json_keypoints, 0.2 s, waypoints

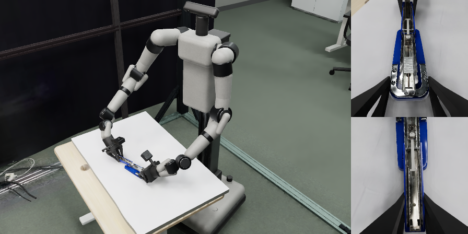R 462 -187 19, 0 64 -77, 100 0 0, 23. L 460 -20 17, 0 -82 -57, -100 1 -1, 56. Base. Camera 1397 920 1255, -65 -51 -56, -62 78 0
{"right": {"points": [461.6, -263.1, 111.2, 440.2, -186.5, 18.7, 483.5, -186.6, 18.8]}, "left": {"points": [460.4, 78.5, 85.4, 422.3, -20.1, 17.2, 497.9, -20.8, 17.7]}, "base": [0.0, 0.0, 0.000]}

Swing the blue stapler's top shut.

{"right": {"points": [463.6, -262.2, 132.9, 441.6, -185.8, 40.6, 483.5, -185.6, 40.3]}, "left": {"points": [460.6, 78.7, 85.4, 442.6, -20.1, 17.3, 478.2, -20.3, 17.6]}, "base": [-0.1, -0.1, 0.000]}
